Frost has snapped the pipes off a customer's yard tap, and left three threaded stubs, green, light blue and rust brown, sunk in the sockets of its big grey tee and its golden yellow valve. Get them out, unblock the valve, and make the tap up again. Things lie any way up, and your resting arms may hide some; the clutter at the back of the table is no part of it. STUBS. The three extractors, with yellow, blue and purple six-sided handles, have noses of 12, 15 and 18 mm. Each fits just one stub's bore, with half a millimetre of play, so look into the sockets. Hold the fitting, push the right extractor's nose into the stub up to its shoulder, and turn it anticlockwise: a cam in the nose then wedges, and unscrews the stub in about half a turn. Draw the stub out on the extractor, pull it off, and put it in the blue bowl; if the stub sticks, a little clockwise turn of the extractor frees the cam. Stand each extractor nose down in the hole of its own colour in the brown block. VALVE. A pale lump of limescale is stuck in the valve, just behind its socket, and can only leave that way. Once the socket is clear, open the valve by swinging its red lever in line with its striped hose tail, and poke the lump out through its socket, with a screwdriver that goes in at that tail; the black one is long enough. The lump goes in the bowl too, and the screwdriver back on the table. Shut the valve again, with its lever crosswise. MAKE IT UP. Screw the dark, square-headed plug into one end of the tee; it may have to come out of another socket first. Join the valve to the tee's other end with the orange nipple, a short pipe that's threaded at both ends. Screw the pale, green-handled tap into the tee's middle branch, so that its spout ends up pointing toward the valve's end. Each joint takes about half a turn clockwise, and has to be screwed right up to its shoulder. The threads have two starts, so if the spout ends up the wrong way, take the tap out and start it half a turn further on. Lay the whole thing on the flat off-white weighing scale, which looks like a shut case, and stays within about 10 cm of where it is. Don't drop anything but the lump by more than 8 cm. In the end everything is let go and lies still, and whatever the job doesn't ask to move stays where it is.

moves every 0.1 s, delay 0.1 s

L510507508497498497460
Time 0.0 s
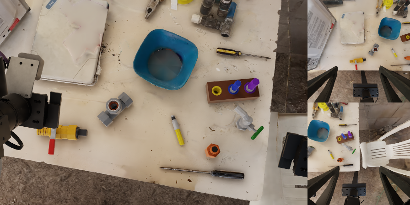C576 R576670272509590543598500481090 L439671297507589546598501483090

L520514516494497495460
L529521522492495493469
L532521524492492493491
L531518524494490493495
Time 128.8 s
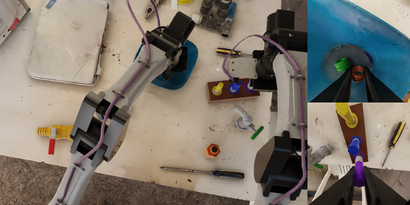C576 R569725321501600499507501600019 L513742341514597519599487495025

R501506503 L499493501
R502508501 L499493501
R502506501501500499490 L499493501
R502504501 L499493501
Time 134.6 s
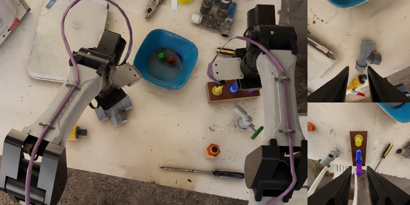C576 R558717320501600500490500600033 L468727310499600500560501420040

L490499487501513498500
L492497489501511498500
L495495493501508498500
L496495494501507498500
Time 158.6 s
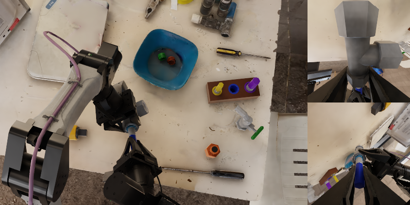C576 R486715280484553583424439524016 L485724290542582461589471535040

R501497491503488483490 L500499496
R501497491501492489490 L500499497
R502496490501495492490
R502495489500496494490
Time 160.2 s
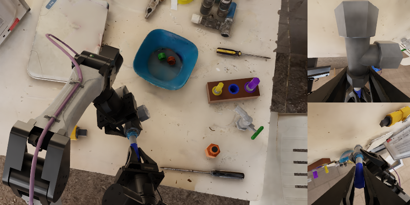C576 R487712274483555582409459509016 L486723287544579457588471536040

R505494492502499497490 L497502504
R505493494502499497490 L497501502
R504493494502499498490 L497500500
R504492494502499498490 L498499500
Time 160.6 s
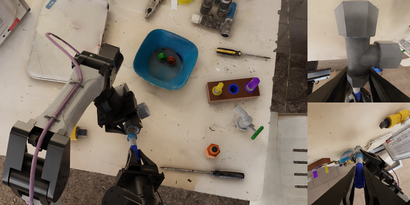C576 R487712273483556581409460508016 L486723288543580459589470535040

R504493496 L498499500
R504497498
R504501499
R503503499
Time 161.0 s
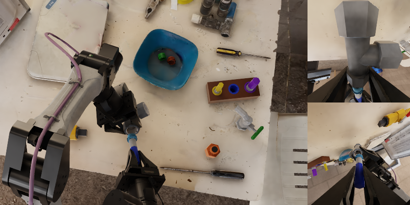C576 R488710272483554582409460507016 L486724288543581459589471535040

R502503499 L500499499
L500499499
L500499499
L500499499
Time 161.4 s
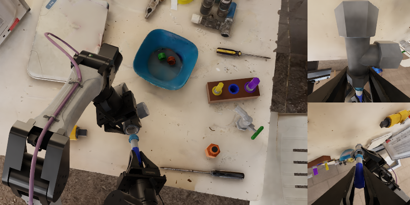C576 R489711272484555582408462507016 L486724288543581459589471535040

hold
hold
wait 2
L498491504505503502490
L495484509509506505490
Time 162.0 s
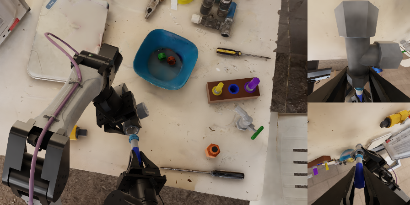C576 R489711272484555582408462507016 L485723288542581459589471535040

R499500501500501502490 L492473514515509508490
R500500502500502504490 L490466518519511509490
R502502504500506510490 L487462516520512511490
R504503507500509515490 L484461513520513513490
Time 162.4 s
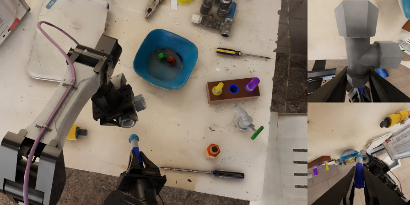C576 R489711272484555582408461508016 L483715293536588468593472525040

R503501507500509514490 L487473509514510511490
R503500509500510517490 L486473509515509511490
R503499511500512521490 L484471510516510512490
R504500510500511518490 L488475510515508510490
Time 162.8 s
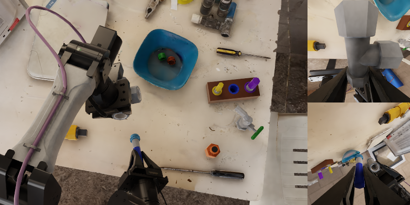C576 R490712273483553583414450514016 L479705295525595479597477512040

R504500510500511520490 L489485512515508510490
R504499511500512523490 L489500514515508511490
R506501511500513524490 L490521514512507511490
R505500510500512523490 L492537514510506509490
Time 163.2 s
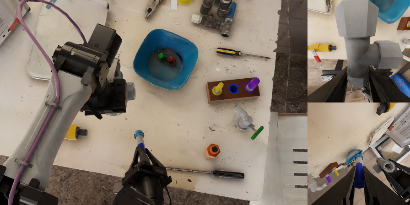C576 R492714275484550585426437523016 L475700296515598489599485503040

R502498509500510522490 L494543515508504508490
R502498509500509521490 L496545516509504506490
R502498509500509521490 L498545517511504505490
R502499509500509521490 L497548515510504505490
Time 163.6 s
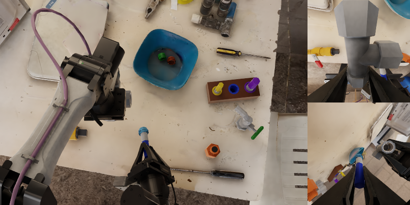C576 R495714277485547587440426529016 L472712294508599489600492499040

R500498507500506517490 L499535515510503504490
R501499507500507518490 L499534515511503504490
R501499507500507519490 L498536514511503504490
R502500507500507519490 L497539509509503504490
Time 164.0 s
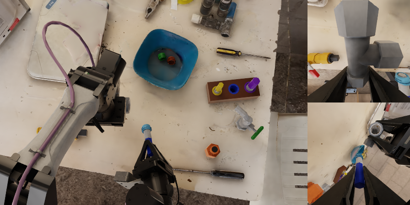C576 R497714278485544589454418533016 L470724294504599491600495496040

R500500506500505516490 L498530510509502504490
R501499506500505517490 L500525515509502503490
R501499506500505517490 L502523516508502502490
R502500506500505517490 L501524514507501502490
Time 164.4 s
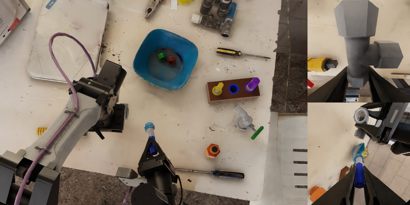C576 R499714279485541590466412534016 L469732292502600494600497495040

R500499505500505516490 L500524510505501503490
R498499504500503514490 L500522509504501503490
R498499505500503514490 L500520509504501503490
R501500505500504515490 L501519509504501503490
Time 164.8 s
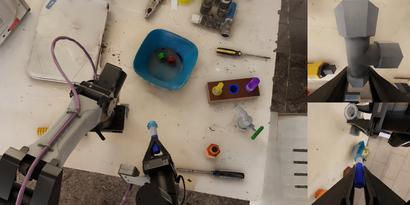C576 R500714280486539591478409535016 L469735293503600495600497494040

R502500505500504516490 L500520508504501503490
R500500505500504515490 L500519508503501503490
R499499505500503515490 L500518507503501503490
R499498505500503515490 L500517508503501503490
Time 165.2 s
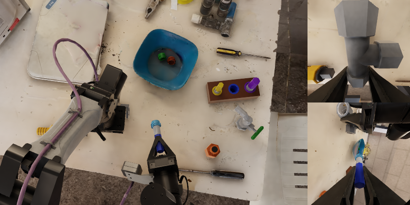C576 R502715281487537592489407536016 L469738293503600496600497494040

R499498504500502512490 L500515507503500503490
R497498503500501509490 L500514507503500503490
R495498503500500507490 L500512507503500503490
R495499502500499506490 L499512506503500503490
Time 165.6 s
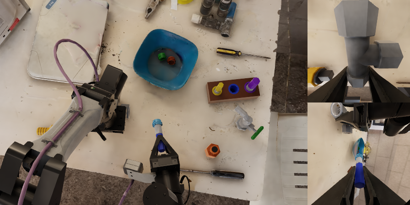C576 R503714281487536593497407535016 L469739294503600497600497494040

R496499502500499505490 L499512505502500503490
R496499502500499504490 L499512505502500503490
R496500502499499504490 L500510505502500503490
R497500502 L500506505
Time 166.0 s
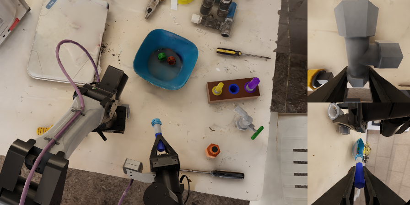C576 R503714281486535593499406535016 L469741294501600497600499493040

R498500501 L500502503
R498499501
hold
hold
